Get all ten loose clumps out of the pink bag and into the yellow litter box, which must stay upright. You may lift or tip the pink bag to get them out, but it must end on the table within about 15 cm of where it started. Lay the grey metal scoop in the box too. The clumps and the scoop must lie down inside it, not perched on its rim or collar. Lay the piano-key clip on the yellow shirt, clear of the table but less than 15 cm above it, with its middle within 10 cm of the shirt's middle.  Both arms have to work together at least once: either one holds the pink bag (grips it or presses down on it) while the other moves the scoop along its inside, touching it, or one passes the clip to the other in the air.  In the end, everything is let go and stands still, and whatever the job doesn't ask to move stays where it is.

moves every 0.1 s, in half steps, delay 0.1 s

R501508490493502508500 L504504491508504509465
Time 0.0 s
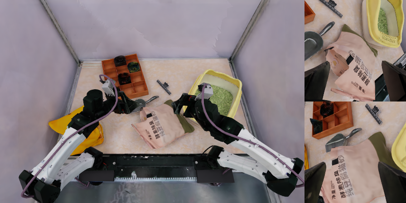C560 R527676355467538586588545514089 L467678359565534568571442460088

R501514481487506514500 L507508480516508521465
R503530464476510527500 L510512465529514539474
R503544452467514535500 L512516452539518554500
R504548442462516542500 L508520449547520563500
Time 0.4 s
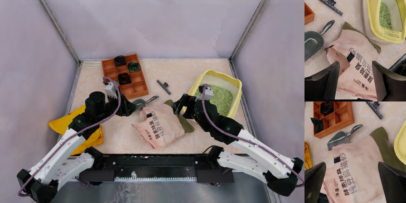C560 R527679352466542584585553508089 L471679354567535565574455449054

R505548440459518546500 L504524454553518569500
R505550440456518548500 L496526461554514571500
R505554440455518546500 L492528465556512571500
R503554441453518547500 L489526469557510573500
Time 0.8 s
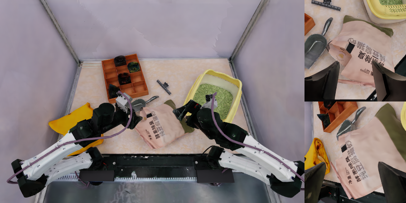C560 R528684344461548579569571491089 L476682342567540563571492430054

R502556439453518547500 L486524471559508572500
R502552439455518546500 L487520473559508572500
R504548442456520543500 L488520475559506572500
R505540451462518538500 L489522476559506572500
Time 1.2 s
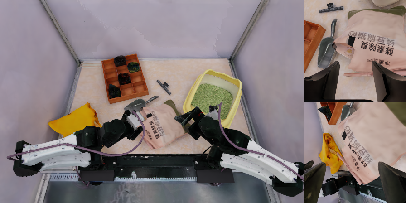C560 R527692335454553571551581472089 L478686333562543565557532425054

R507534464467518530500 L490516474560508569500
R511524482477516520500 L490506474561510567500
R511516496487514510500 L491500473561510564500
R511510503493510504500 L495496471562512561500
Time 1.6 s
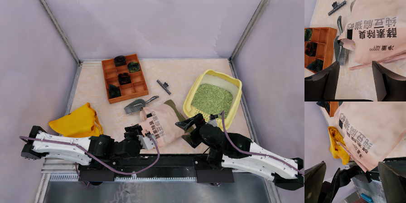C560 R527695330450556566538583458089 L480693325555546570530567432054

R508508502497506499500 L498490469561512560500
R508508502 L504486466560514558500
R507508501 L505486465560514558500
R508508502 L507502464560516558500
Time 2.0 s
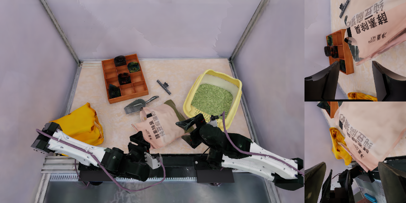C560 R527695330450556566536583457089 L482698317549544575497587450054

R508508502 L506516462560518558500
R508508502 L504538475548514544500
R508508502 L503552485535508526500
R508508502 L500548500523502508500
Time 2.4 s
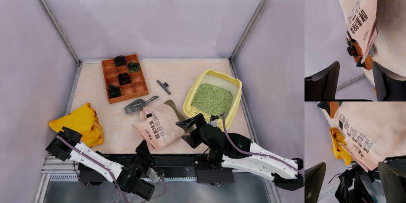C560 R527695330450556566536582457089 L483707311544541580467590472054

R508506502 L498548504515500498500
R506504503 L502524503509500492500
R504502502 L507502501507500489500
L507488501507500489500
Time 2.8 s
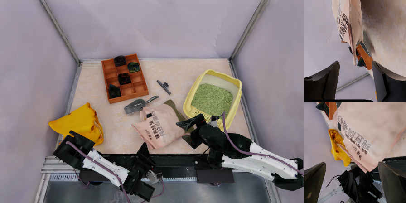C560 R528696330451557566537582456089 L483715312543540581465590474054

L504486502509500492500
L500484504511500496500
L499484503511500496500
L498484504512500498500
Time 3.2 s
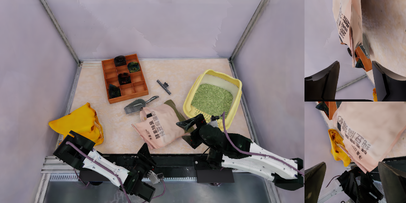C560 R528696330452557566537582456089 L483715312544540580467590474054

L498486504511500499500
L498486504511500499500
L498486504511500499500
L498486504510500497500
L498486504510500497500
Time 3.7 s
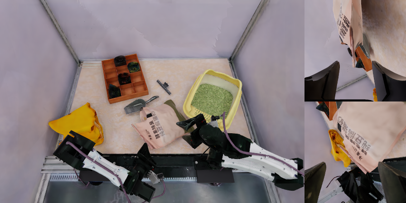C560 R528696330452557567537582456089 L483714312544539581467591474054

L498488504510500497500
L498488504508500498500
L498490504508500498500
L498490504508500498500
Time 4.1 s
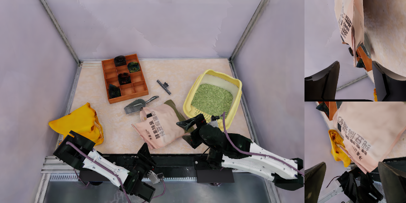C560 R528696330452557567537582456089 L483714312545538581467591475054

L498490504508500498500
L498490504508500498500
L497492502506500499500
L497492502506500499500
L497494502506500499500
L498494504
L498494504
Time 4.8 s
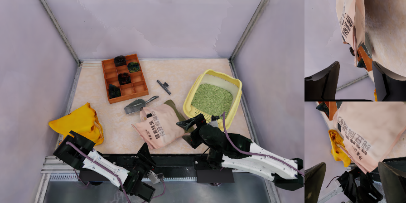C560 R528696330452557567537582456089 L483713312545537581468592476054

L497496502
L497496502
L502498512
L509502525507498501500
L519508542507496501500
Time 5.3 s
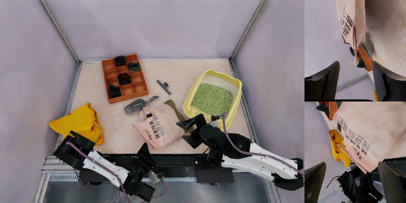C560 R528696330452557567537582456089 L483714312545537581467592477054

L530510557507496501500
L538512563506496499478
L547514563502500496478
L549512550500504496484
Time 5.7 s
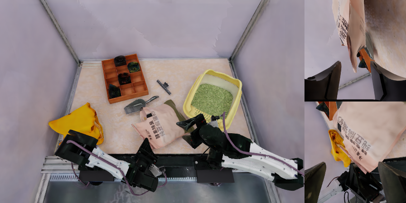C560 R528696330452557567537582456089 L485717322541535585466592479033

L549514539497506495500
L541508520496508498468
L533504506495508496468
L523500501496506498480
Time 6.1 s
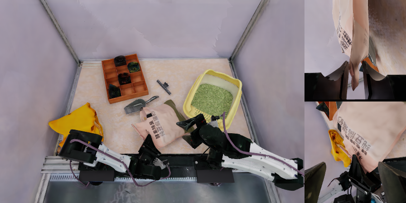C560 R528696330452557567537582456089 L489720327541535585465591479011

L521494500497506495490
L520496498497504495490
L520494498497504495490
L520496498496504493490
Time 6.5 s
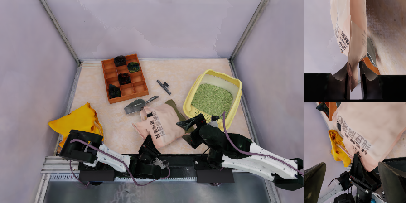C560 R528696330452557567537582456089 L489720327541535584465591479011

L520496498496504493490
L519490494495502487490
L516484488493500479490
L513480479490500474490
L507474471488498470490
L500462463482496460490
L495450459477494451490
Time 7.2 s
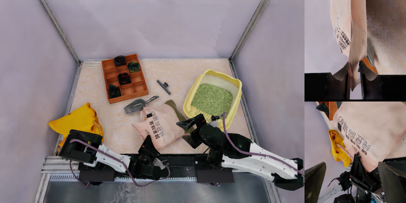C560 R528696330452557567537582456089 L487720325542536584468592477011

L490434466466490436490
L487418477458484422490
L485404486452482419491
L482396492452480419490
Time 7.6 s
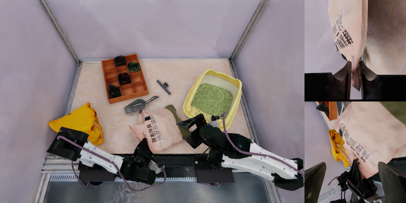C560 R528696330452557567537582456089 L482716321546544577480590461011

L483396507452480424490
L486396520455480429490
L493398529459480431490
L496398534463478434490
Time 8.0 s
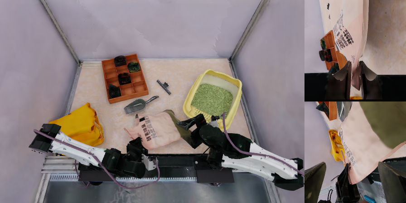C560 R528696330452557567537582456089 L476707323552549570502581442005

L503416526463486443500
L500438521465490455500
L508448514471494461495
L515450506478496464495
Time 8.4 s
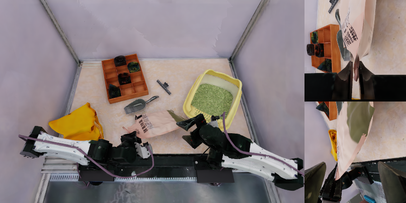C560 R528696330452557567537582456089 L472702328555550567519571432006

L522452499482500469495
L525456495486500471495
L526456492487502473495
L527456491490502474495
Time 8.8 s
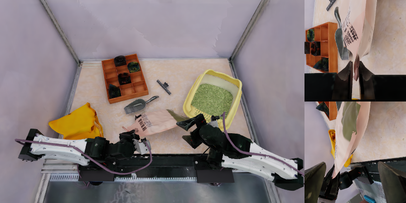C560 R528696330452557567537582456089 L472701328555550567521569431006

L527458491490502474495
L527458491490502474495
L527458491490502474495
L527458491490502474495
L527458491490502474495
L527458491490502474495
L526460492491500475495
L526466492493500476495
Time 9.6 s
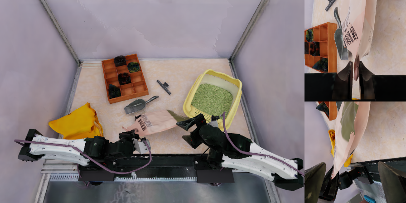C560 R528696330452557567537582456089 L472700328556551565522567429006

L525470495494500478495
L523472496497500479495
L523472496497498479495
R495504524493502495500 L523472496497500479495
R487508546483504491500 L524472498497498479495
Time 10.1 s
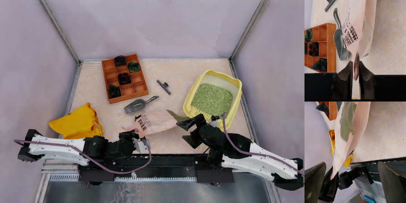C560 R528696330452557566537582456089 L472699328557551565522566428006

R472528564485502490500 L522472499497498479495
R445536561491492496500 L523472496497500479495
R427528550502482508500 L523472496497500479495
R429530549506484510500 L523472496495500480495
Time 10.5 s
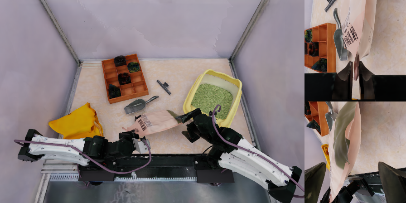C560 R526705340462568563541573446089 L472699328557551565522566428006

R441522550507488512500 L524472498495498480495
R445512549509490511500 L524472498497498479495
R454502540510492513500 L523472496497500479495
R460498532509492511500 L523472496498500480495
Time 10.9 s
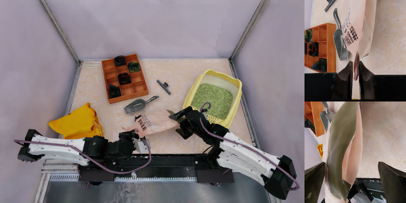C560 R520712347460568561542573446089 L472699328557551565522566428006

R471490521509494511460 L524472498498498480495
R480490514507494508460 L524472498498498480495
R489492504505494504460 L522472499498498480495
R493500499501494502460 L522472499498498480495
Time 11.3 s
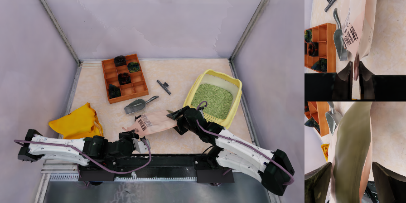C560 R518712349458565563540576448068 L472699328557551565522566428006

R493500499501494502460 L522472499498498480495
R493500499501494502460 L522472499498498480495
R493500499 L522472499498498480495
R493500499 L522474499496498481495
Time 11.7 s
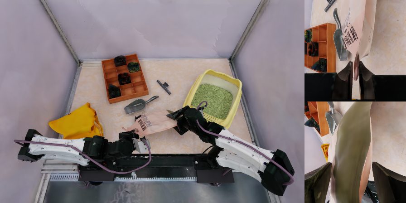C560 R518712349458565563540576448068 L472699328557551565522566428006

R474452503502490512490 L517452506494500485495
R456404507502486524490 L513432515491502492495
R441346513497480531490 L513398527481504495495
R429296517497474539490 L513376539477506497495
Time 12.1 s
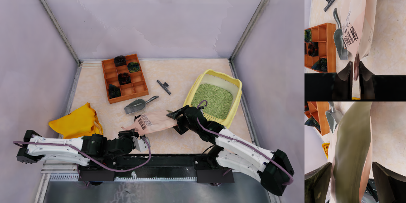C560 R517709350456568558538573443068 L472694329557556561521561424006

R437286519494474533490 L515370542476510498495
R443296514492472530490 L520378539476514498495
R449326499491472528490 L525410525475520500495
R450352489491472528490 L528436514476524502495
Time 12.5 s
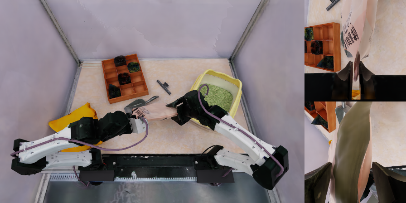C560 R516691355457575550538565434068 L471673337556563554523550417006

R451382482499472531490 L527470503485522502495
R450398477506472531490 L527492494491522500495
R450408480513474532490 L524506493498518501495
R448406486516474532490 L522508499501516502495
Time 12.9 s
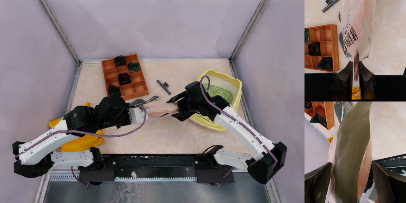C560 R517689354457580543538559429068 L472669337558567546521542412006

R446402489519476533490 L520506503504514502495
R445400492520476532490 L520506503504514502495
R445400492521476534490 L518506504504514502495
R446400494521476534490 L518506504506514503495
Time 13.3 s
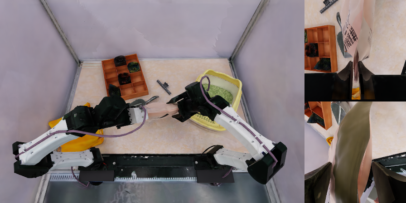C560 R517689354457580542538558428068 L472669336559567545521542411006

R444400495521476534490 L519506505506514503495
R444398495521476534490 L517506506506512503495
R444398495521476534490 L517506506506512503495
R444398495521476534490 L517506506506512503495
R444398495521476534490 L519506505506512503495
R444398495521476534490 L517506506506512503495
R444400495521476534490 L517506506506512503495
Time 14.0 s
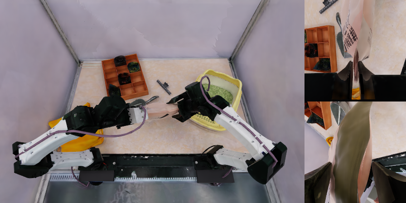C560 R517689354458581541539557428068 L472668336559567545521541411006

R445404497521476534490 L517506506506512503495
R447408496521476534490 L517510506505512504495
R447408496521476534490 L517510506505512504495
R447408496521476534490 L517510506505512504495
R470390508522490531490 L519496517509512511495
R491372521526504529490 L517482527513514515495
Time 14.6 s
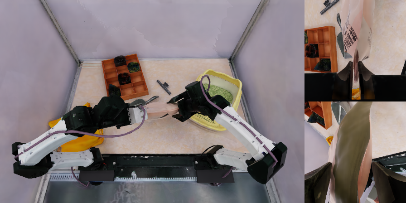C560 R517688354457580542539558428068 L472668336560566545521542412006

R525338525532514528490 L546452541517522513495
R557322523536520523490 L571436552520532512495
R590324513536530519490 L600442556518540508495
R611336506533534514490 L619456557517546506495
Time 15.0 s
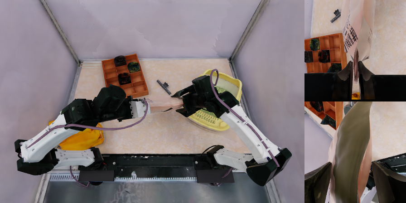C560 R526673358462576552532564430068 L480654342564562546514549414006

R624368492530538508490 L632488551513550507495
R629390484526538506490 L643512550510552506495
R629416476525538504490 L649536544509552508495
R626432468524536502490 L651550539509552508495
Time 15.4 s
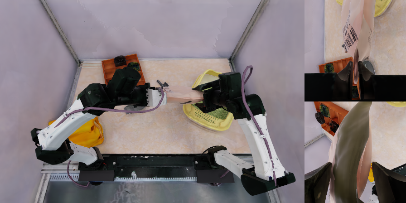C560 R550663356481575564520567428068 L500647350575556534499554416006

R610446463523532503490 L644562531510550510495
R594456463522526502490 L635568527510548510495
R577462466522524502490 L626574523511546512495
R569468468522520502490 L619578524513544511495
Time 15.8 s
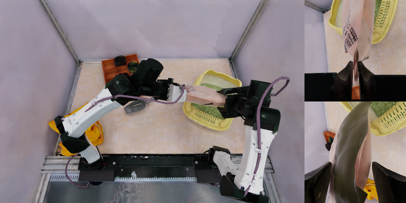C560 R573663350504574567507567426068 L523650355584551518483555418006

R566472467521524500490 L627586525515546510495
R566480467520526498490 L633596524515548510495
R558480472520530491490 L631602525517548509495
R549478477520530486490 L626608523516548507495
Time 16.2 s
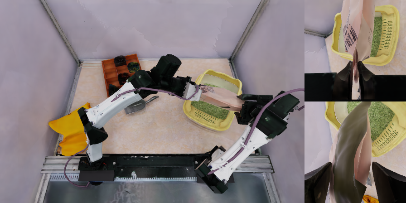C560 R592663342527572564494568427068 L543654358589545501470560426006

R522468494519524480490 L594608520514540504495
R501456506517520474490 L570604518511532499495
R479448523516510475490 L536596512507518496495
R471440535517504477490 L524586505502510492495
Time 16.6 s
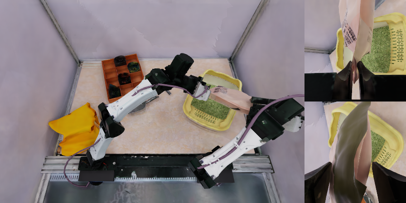C560 R599661340548567557494567426068 L553662365590542494465564431006

R469438543514498476490 L515572494501500486495
R472430548513496474490 L508546482499494478495
R471424558510490469490 L504524475498484469495
R472422564509486467490 L505508472498478460495
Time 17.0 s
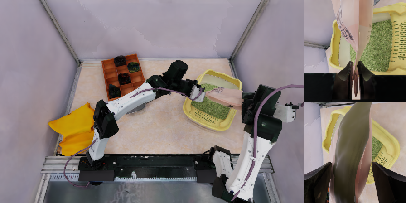C560 R594659345555564554510559420068 L551674369593537501475564427006

R474430563507482464490 L514504472498470455495
R475444562503478461490 L522502469497466451495
R483458555504476459490 L536504466498464448495
R484468553502472455490 L542498465500460443495
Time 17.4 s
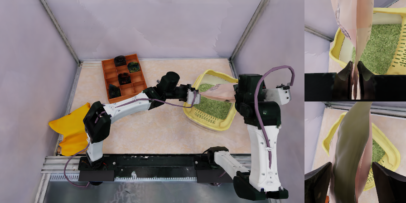C560 R591653352562554557533548419068 L550680369596522517500562422006

R486476556504466454490 L549488472502458439495
R483492560503462452490 L551488480503454436495
R482508561498460453490 L556492489502452435495
R473516559496454452490 L552488491503450432495
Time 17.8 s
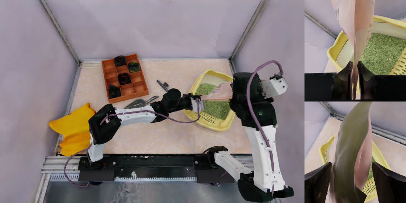C560 R594650355568536563553535423068 L558686367594503534527556422006

R461518561494450453490 L541476500504448434495
R451518560493448456490 L531466510504446438495
R447516557495454464490 L519448521506450446495
R447516553497458470490 L509432527507454455495
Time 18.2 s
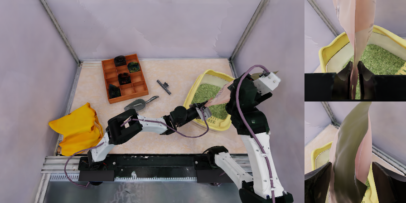C560 R594649359566520572571517431068 L567693365585483550552544427006

R452522541497466483490 L494426526509464467495
R459528533494474494490 L487424521510472476495
R471534518495478512490 L480422509512480493495
R484534509497480527490 L475420500515484506495
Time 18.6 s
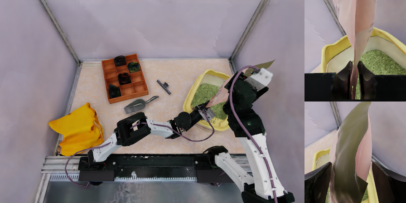C560 R591647362561513578578511438068 L568693366578477558563539432006

R494534494502480547490 L466416489520488523495
R499528482505478562490 L458410478523492537495
R494520473510478570490 L450400469527496547495
R485510469514476573490 L445398464528498549495
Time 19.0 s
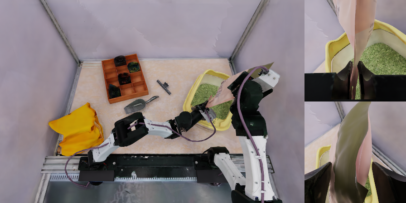C560 R596650361555524580576526440067 L565692365579488560557551435006

R477510472514476570490 L450408464528502549495
R471516477512474567490 L454422464525504548495
R465522483513470568490 L459436464525508552495
R463524484514470570490 L462440462526510554495
